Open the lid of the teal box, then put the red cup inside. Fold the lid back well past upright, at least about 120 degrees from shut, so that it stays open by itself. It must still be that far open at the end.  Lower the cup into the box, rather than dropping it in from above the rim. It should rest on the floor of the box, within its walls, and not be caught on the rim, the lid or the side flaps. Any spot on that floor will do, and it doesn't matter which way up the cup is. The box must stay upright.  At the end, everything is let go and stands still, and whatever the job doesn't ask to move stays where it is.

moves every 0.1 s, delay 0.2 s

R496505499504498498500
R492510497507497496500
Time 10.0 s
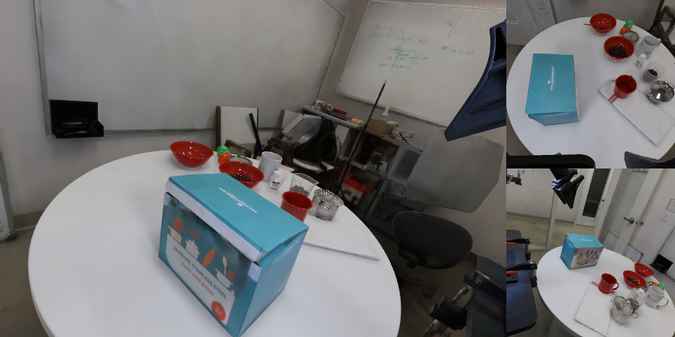C523 R569505327449567553571498570073

R483523492517492492487
R479537488525490487487
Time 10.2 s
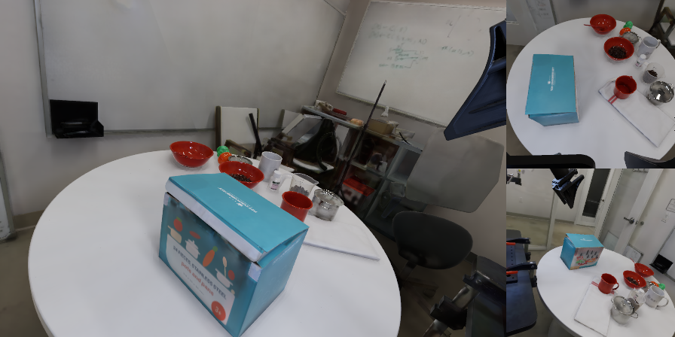C523 R567505327448566554570496571073

R476545487532488483484
R474543492537488483500
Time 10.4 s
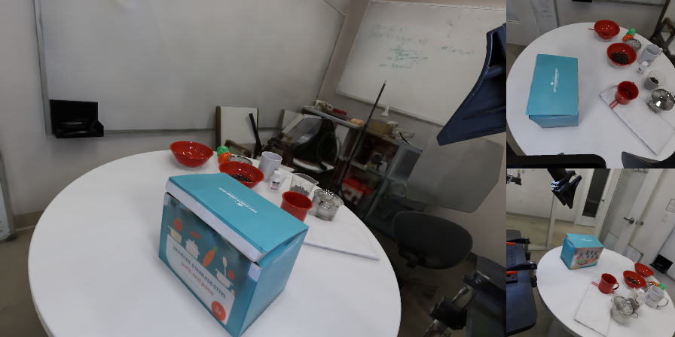C523 R563511323447564556564486576053

R473536498541489485482
R471533500543489486500
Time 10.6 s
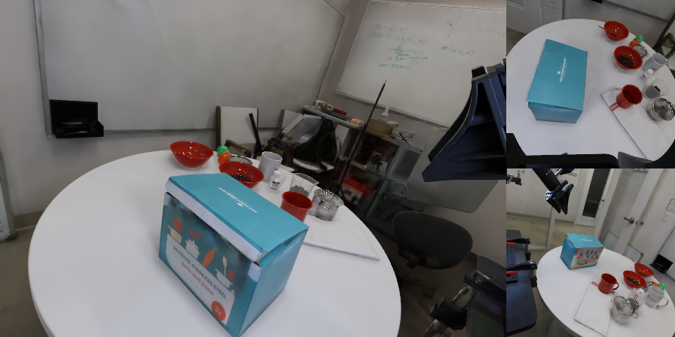C523 R559520318447561559553469579043

R469533499543489486482
R469532497543489487500
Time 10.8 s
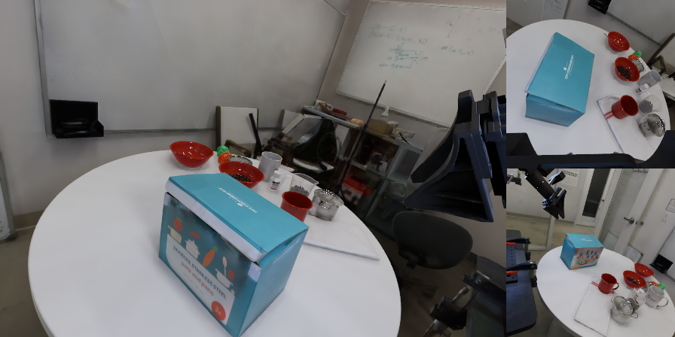C523 R554528315446553565542450576032

R468528496543488488491
R467524495543487489506
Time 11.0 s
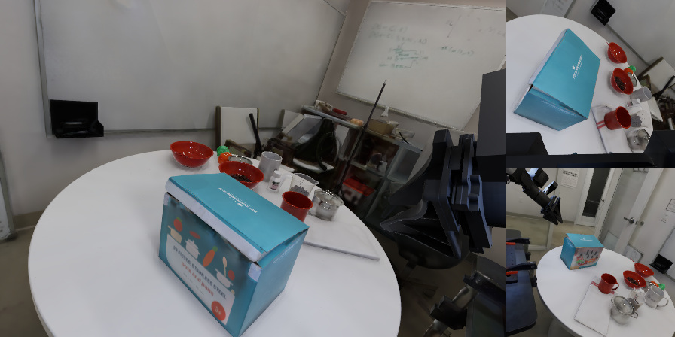C523 R549537313445546569528432568021

R465519496543487491500
R463515496542486493500
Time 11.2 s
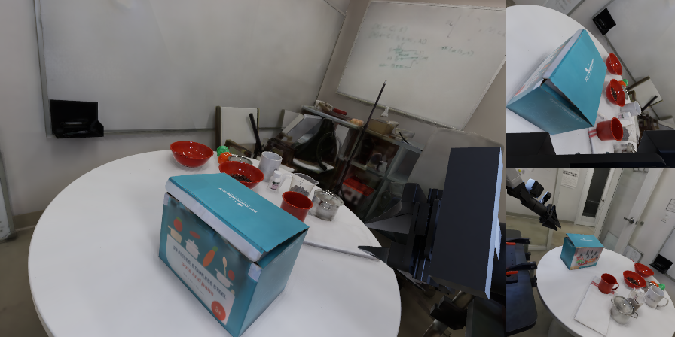C523 R544546311442539572514418556029

R466507499536488496500
R467497502530490499500
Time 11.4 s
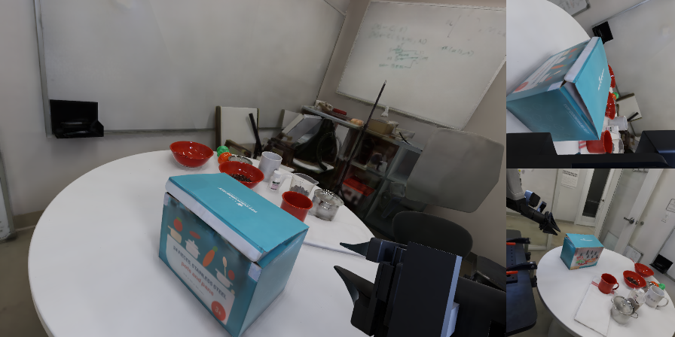C523 R538554310438531573502408540029

R469485505521494504500
R473485506513497505500
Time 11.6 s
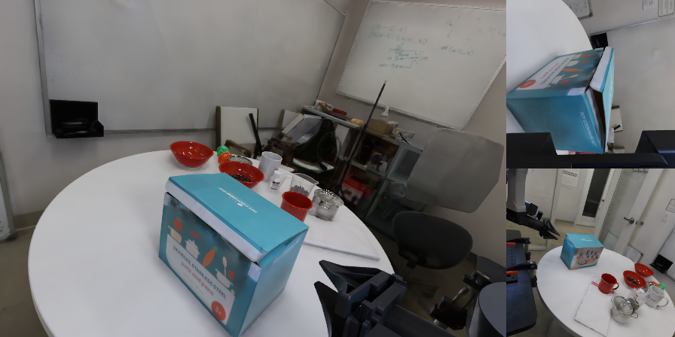C523 R533558310435524572494404526029

R483492506507499502500
R490501505504499499500
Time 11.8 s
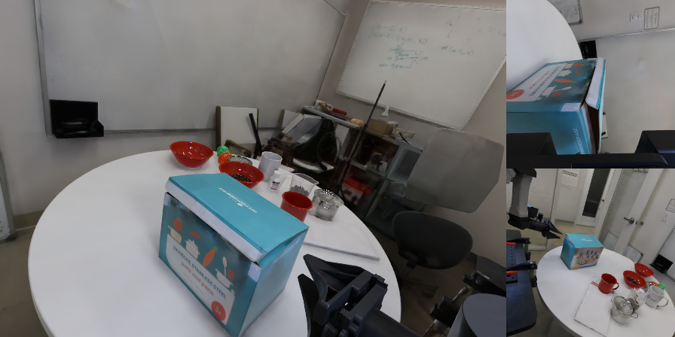C523 R528555310433514572498402518029

R498507505502499497500
R502511505501499495500
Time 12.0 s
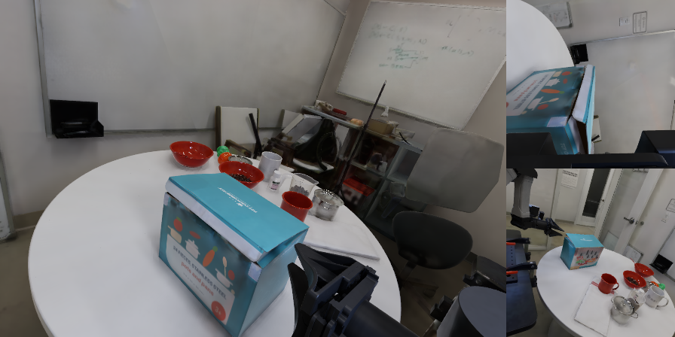C523 R525553310432511573502401516028

R503510503501500496500
R503510502501500496500
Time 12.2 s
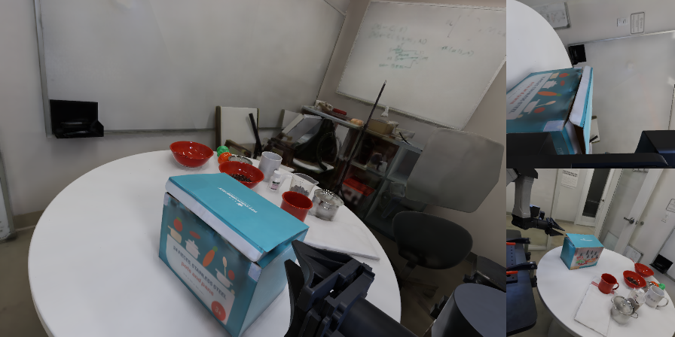C523 R525553311432510573501401515028

R503510502501499496500
R503510502501499496500
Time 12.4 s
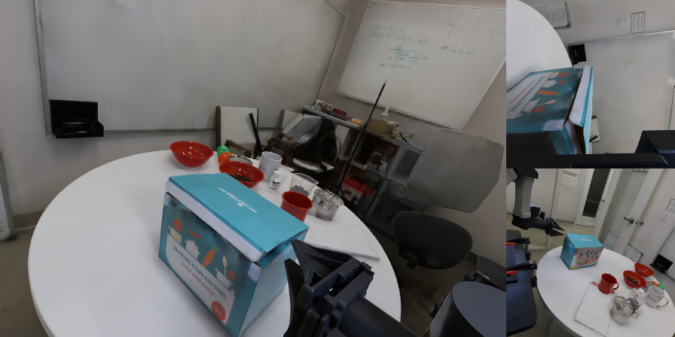C523 R525553311432510573501401515028

R503508502500500496500
R502505501
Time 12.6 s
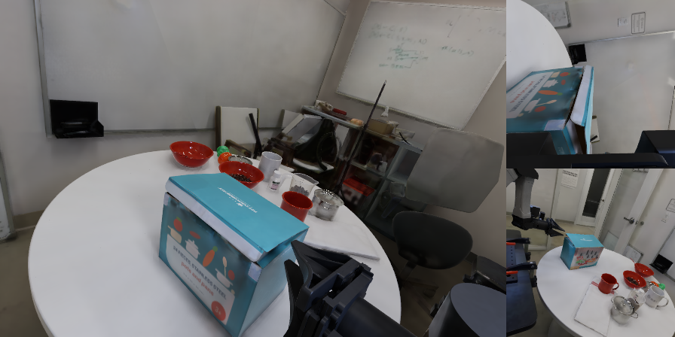C523 R525554311432511572500401515028

R502503500
R502503500
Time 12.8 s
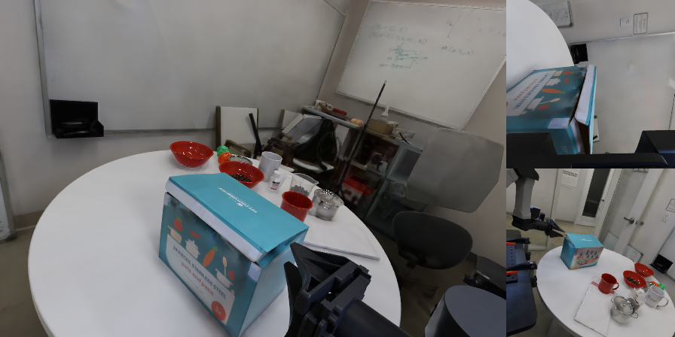C523 R525554312432512573499401515028

R502503500
R502503500
R502503500
R501502500
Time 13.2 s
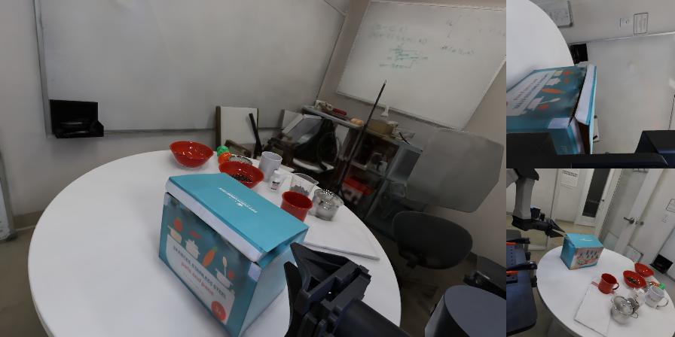C523 R525555312432512573499401515028

hold
hold
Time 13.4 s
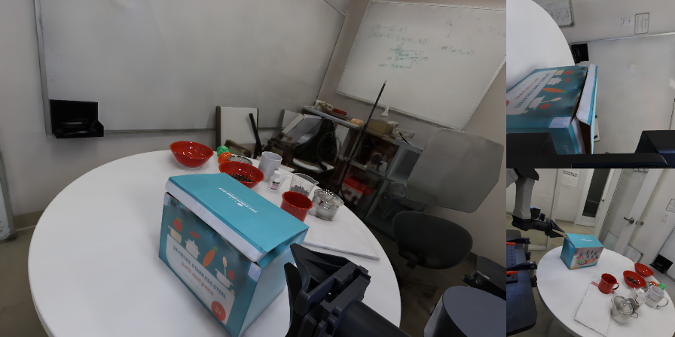C523 R525555312432513573498401515028

hold
hold
